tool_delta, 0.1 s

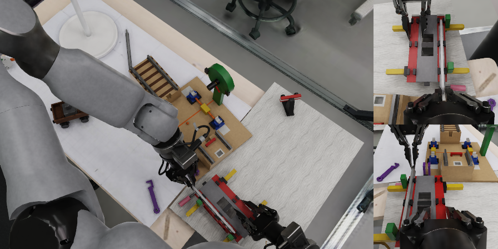R 147 963 142, -51 64 57, 75 0 67, 30. L 16 950 195, 28 91 -30, -74 0 -67, 6. Camera 1016, 0 93 37, 100 0 0

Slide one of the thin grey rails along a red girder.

R500500500500500500490 L512500505500500500494
